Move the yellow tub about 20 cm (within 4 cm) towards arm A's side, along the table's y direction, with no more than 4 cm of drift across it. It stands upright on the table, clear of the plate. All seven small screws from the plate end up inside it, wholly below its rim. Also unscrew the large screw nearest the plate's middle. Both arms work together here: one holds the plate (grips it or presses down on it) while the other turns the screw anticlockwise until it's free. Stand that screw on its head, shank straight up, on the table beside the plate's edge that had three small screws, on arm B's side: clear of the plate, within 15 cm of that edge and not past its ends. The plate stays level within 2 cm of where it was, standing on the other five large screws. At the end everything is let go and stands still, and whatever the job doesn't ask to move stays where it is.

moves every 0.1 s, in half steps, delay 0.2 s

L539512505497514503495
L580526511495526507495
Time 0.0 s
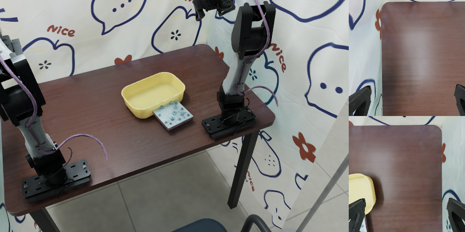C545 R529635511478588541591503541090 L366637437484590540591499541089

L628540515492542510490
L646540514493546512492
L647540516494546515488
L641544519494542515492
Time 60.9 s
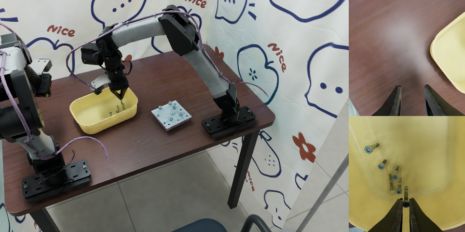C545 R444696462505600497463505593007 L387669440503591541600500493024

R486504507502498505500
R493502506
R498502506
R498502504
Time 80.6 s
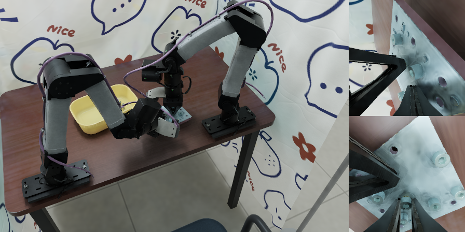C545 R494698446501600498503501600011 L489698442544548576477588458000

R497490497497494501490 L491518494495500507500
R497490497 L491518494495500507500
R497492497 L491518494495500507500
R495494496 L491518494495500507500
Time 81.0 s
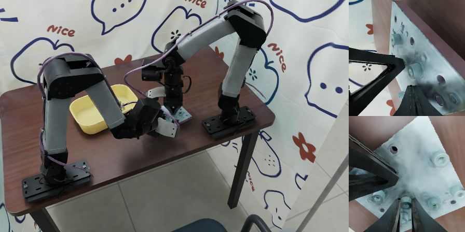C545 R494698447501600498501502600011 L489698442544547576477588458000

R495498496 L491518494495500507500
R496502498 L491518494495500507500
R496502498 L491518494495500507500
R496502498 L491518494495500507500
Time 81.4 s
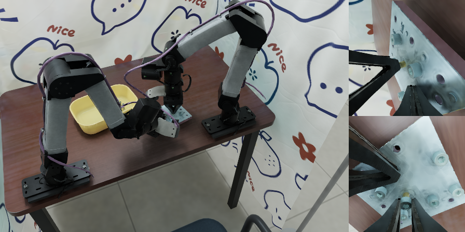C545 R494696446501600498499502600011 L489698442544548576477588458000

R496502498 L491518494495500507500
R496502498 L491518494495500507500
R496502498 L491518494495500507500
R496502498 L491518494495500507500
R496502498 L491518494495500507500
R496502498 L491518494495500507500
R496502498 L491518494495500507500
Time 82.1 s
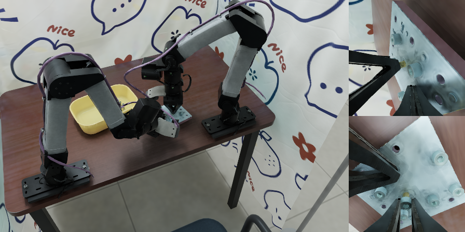C545 R494696446501600498500502600011 L489698442544547576477588458000

R496502498 L491518494495500507500
R496502498 L491518494495500507500
R496502498 L491518494495500507500
L491518494495500507500
R496484498 L491518494495500507500
R496468498 L491518494495500507500
R496438498 L491502494495500507500
R496412500 L491486494495500507500
R475404514495504524490 L473456472495500507500
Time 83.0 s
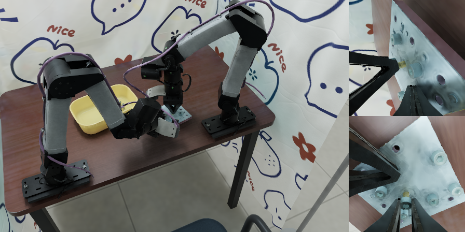C545 R494694446502600497500503600011 L489698442544548576477588458000

R454410529489508547490 L460428449
R442434548485514568490 L430410470483486467500
R424452560485516580490 L420392506474470427500
R409466560483514590490 L409388549462456396500
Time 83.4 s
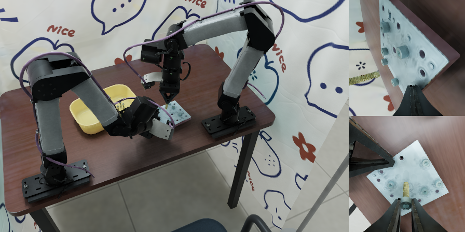C545 R487679450475596491507511599011 L478695436540557572475582449000

R395466561484512597490 L408392568456452381500
R382456562486512604490 L421390567457456372500
R374440565487512611490 L429388562458460371500
R371428568487516616490 L433384559460464369500
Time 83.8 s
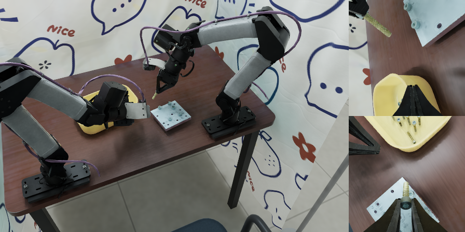C545 R476679459437576486510527596011 L455686448541556572533565431000

R370418575488518620490 L432380561463464368500
R386414568491518607490 L460386555458466369514
R401408568495518602490 L490386552457468368506
R429410558501516582490 L522388546454470369507
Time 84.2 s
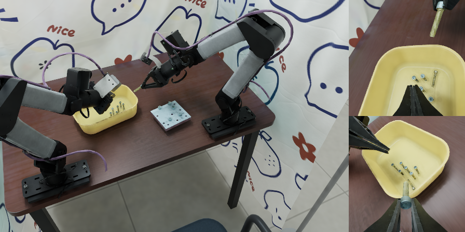C545 R462678465411544485504541591011 L437681456548551571579509439006

R456416545505514562490 L532396539449468371500
R476422533509512547490 L532400537445466374508
R489430528511510532490 L530398543445462376506
R495456524509510521490 L530394549446460377508
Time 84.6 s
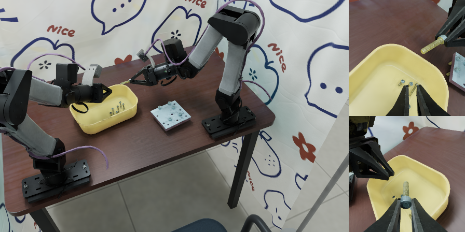C545 R455673468403522487498544590011 L438680458560548564578449464010

R500476522506510511490 L529392551448458378506
R502486522506510507490 L528392553448458378509
R502492520503508503490 L525392551448456378506
R502498516502508501490 L522396546461464394506
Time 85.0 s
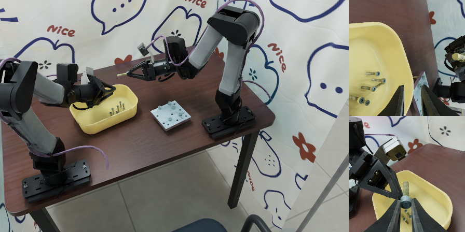C545 R454667469402514488495541591011 L440680460568541561540410515020

R501502509 L520400536472470411500
R500502504 L516404530494482439500
L514408523513490462500
L513416521525496480500
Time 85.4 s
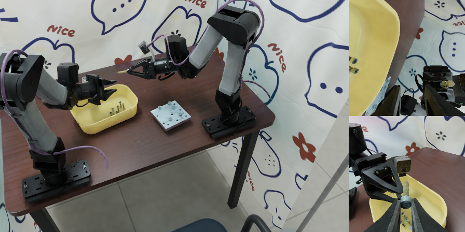C545 R455667471401514491497540592011 L441679464569532565494413549025

L510422517531500489500
L510426517531500493500
L508428516533500494500
L509432515532500496500
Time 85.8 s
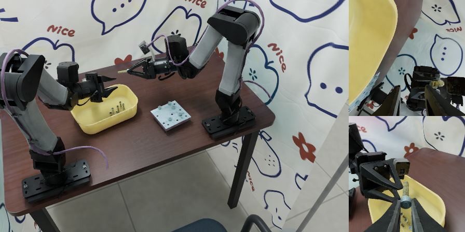C545 R455667471401514492498540592011 L442677464570529566486415552025

L505438515529500497500
L502448512524500499500
L500462511518500499500
L499476508511500500500
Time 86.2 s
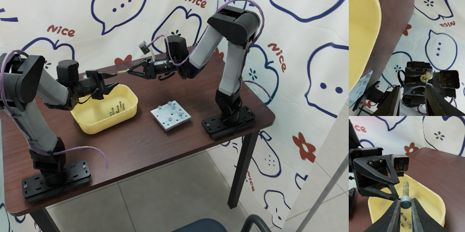C545 R455667471401514492498540592011 L443671465571521567485411543025

L500488506506500500500
L500494506
L498496504
hold
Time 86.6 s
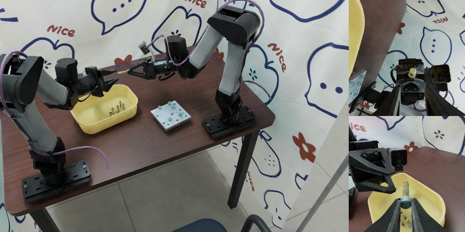C545 R455668471401515492498540591011 L443668466571518568485410540025

hold
hold
hold
hold
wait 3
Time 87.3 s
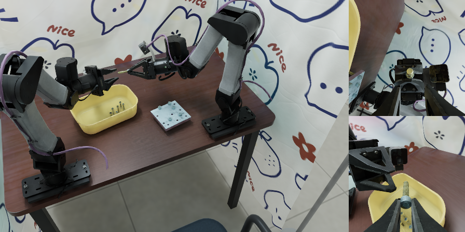C545 R455667471401514492498540591011 L443668466571518568485409539025

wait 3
L509508510
L516510519
L524514531
L532514532
L529506529
L523502524
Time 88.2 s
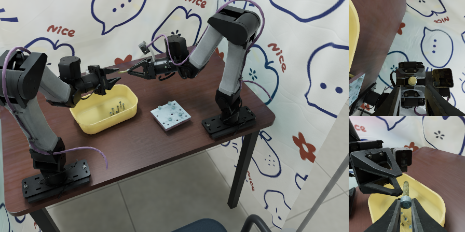C545 R455667471401514492498540591011 L447671470572520567486410541025

L511498515
L504498510
L502500505
L503500503
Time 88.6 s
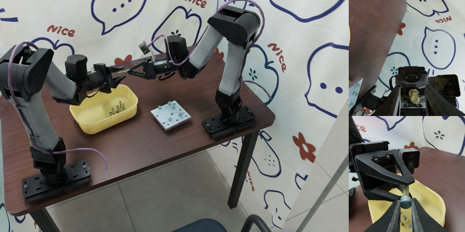C545 R455667471401514492498540591011 L449671472572519567487409540025

hold
hold
hold
hold
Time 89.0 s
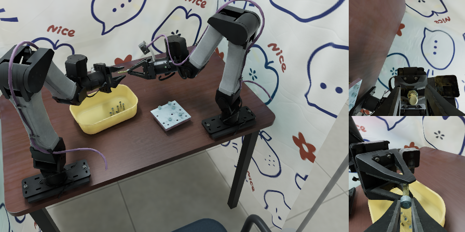C545 R455667471401514492498540591011 L449671472571519568486409540025

hold
hold
hold
hold
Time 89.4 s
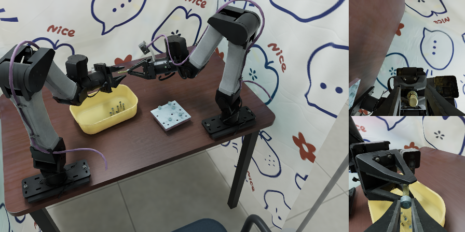C545 R455667471401514492498540591011 L449670473571518568485409540025

hold
L500502500499500502475
L500502500499500502475
L499502497499500502490
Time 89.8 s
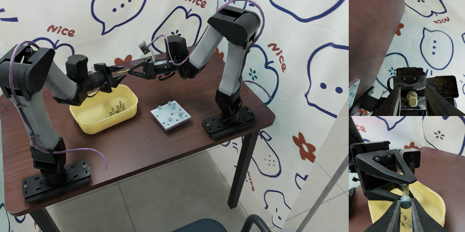C545 R455667471401514492498540591011 L449670473571518568485409540011

L499502497501500503494
L500502500501500503494
L498502499501500503494
L498502499
hold
R500502500500500500518
R500500500500500500518
R500500500500500500515
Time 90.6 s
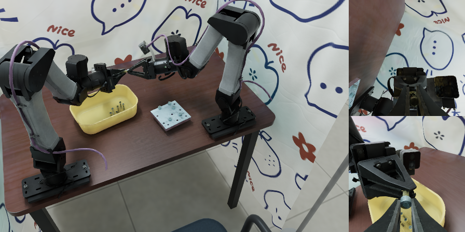C545 R455667471401514492498540592020 L449671473571518568486409540007

hold
hold
hold
R523494503
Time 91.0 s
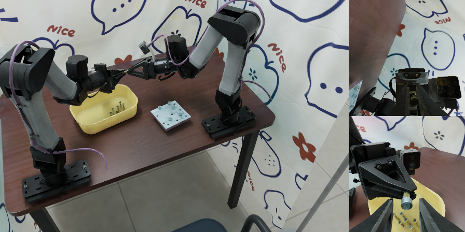C545 R455667472401514492498540592028 L449671473571519568487409539007

R545486505
R575476539509510489500 L528502501510510513494
R592478566516518476500 L558508502521520528494
R600482595523528460500 L597514507535534551494
R599490612525532450500 L618526511546542566494
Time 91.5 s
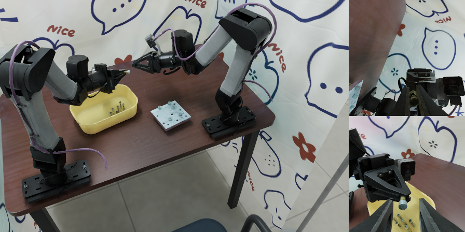C545 R464658479401512502506534594028 L452671472573519566492407537007

R606502616523536443500 L624538514552546579494
R614516613521540437500 L623550511556548585494
R631522598506548442500 L619558510556548590494
R646514587497556449500 L617564509556548592494
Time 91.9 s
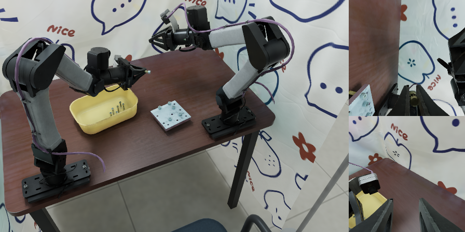C545 R482647503410529533537510592028 L477670475580529552532405504007

R664510569486564460500 L615568508556548592494
R672506555479570468500 L612570507557548594494
R676506546472572473500 L607572507556548596494
R675504541470574477500 L605572506556548596494
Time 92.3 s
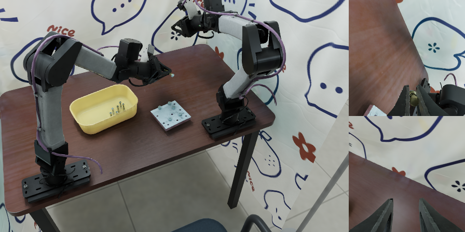C545 R508643518434543561569502573028 L500673477577546543562430465007

R649508532473562482500 L601574507556548596494
R620516523474550485500 L597578507555548598494
R567528510476530490500 L569598506545540585494
R534528501481514494500 L543616505535532573494
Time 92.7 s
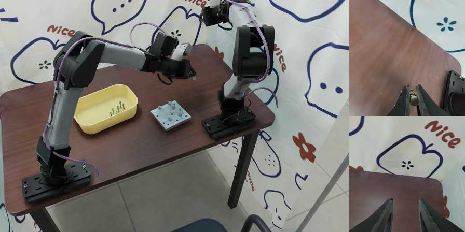C545 R531640524461552576589500546028 L523676478566561543568473432007

R511522494486506498500 L502632501518518552494
R506516496491502501500 L486632503509508536494
R503512499494502500500 L482604508504502521494
R503510499494502500500 L487578505502500512494
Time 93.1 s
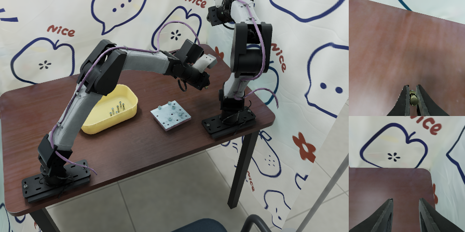C545 R534642524465556575591500543028 L529690477556571542563496423007

R503510499494500500500 L493554506
R500506500 L495540507
L496532505
L494534504
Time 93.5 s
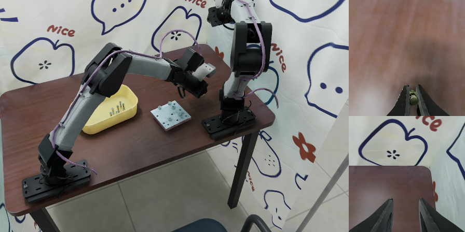C545 R534643524465558573591501542028 L528696477554572543563499422007

L492536503
L492536503
L493532501
L491524501
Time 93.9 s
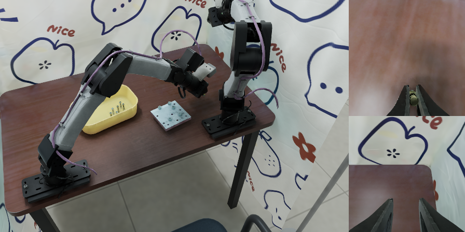C545 R534644524465559573591502542028 L528698477554572543563499422007

L495510502
L498498504
L500496504
L498496504
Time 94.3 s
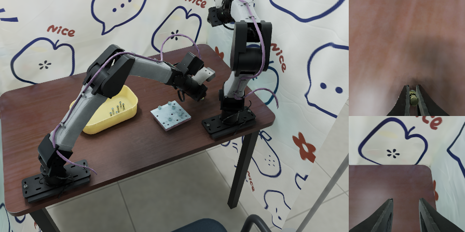C545 R534643524465559573591502542028 L527700477553574543563500422007

L499496502
hold
hold
hold
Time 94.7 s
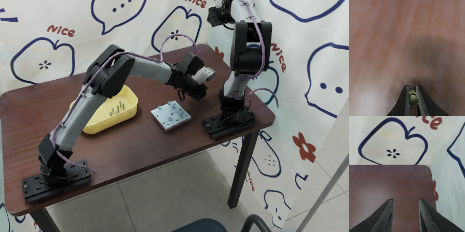C545 R534643524465559573591502542028 L527700477553573543563500423007

hold
L500502500
L500508500
L500512500
L500516500
L498518499
L498518499
L497516497499500502522
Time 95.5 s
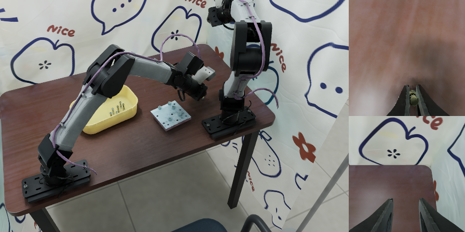C545 R534643524465559573591502542028 L527700477553573543563500423007

L497514497499500502522
L497512497499500502518
L497512497
L499510497
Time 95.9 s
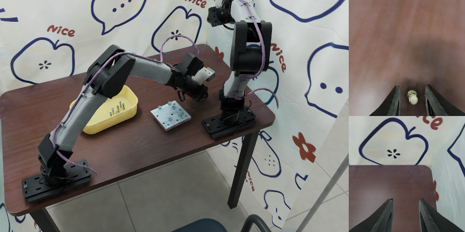C545 R534643524465559573591502542028 L527701477553573544563500423027

L499510497
L499508497
L494492493
L489478489
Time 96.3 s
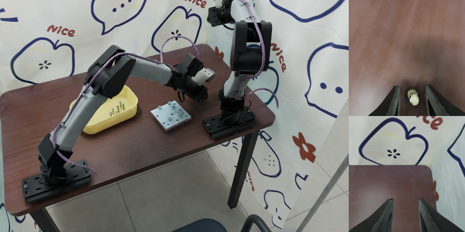C545 R534643524465559573591502542028 L527702477553573543564500423028

L481456484
L479426483
L483380484505500493500
L484352485506500491500
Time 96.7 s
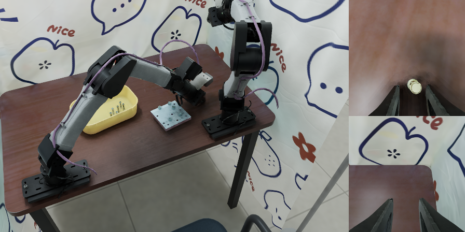C545 R534643524465559573591502542028 L523704474550576541564500423028

L489352489506500491500
L487370488504500495500
L489414489
L492444493
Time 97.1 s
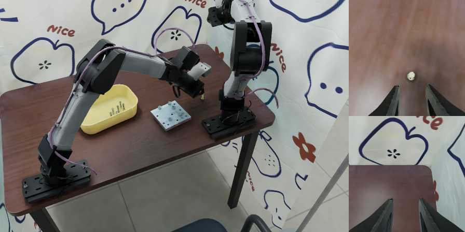C545 R534643524465559573591502542028 L522688473552573543564500423028

L497452497
L501446498
L504444502505500493500
L507448505506500491500
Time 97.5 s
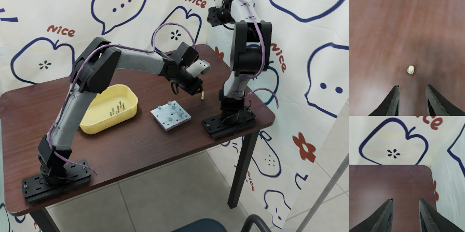C545 R534643524465559573591502542028 L520687472550576542564500423028

L507466505505500493500
L504492502
L501512498
L499516497
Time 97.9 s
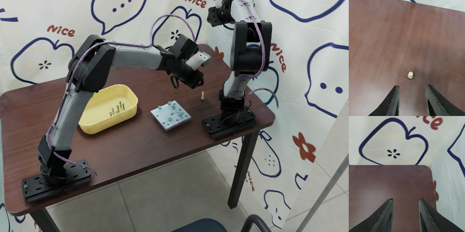C545 R534643524465559573591502542028 L521680473553572544564500423028

L499516497
L499516497
L499516497
L499514497
L499514497
L501514498
L500512500
L500508500
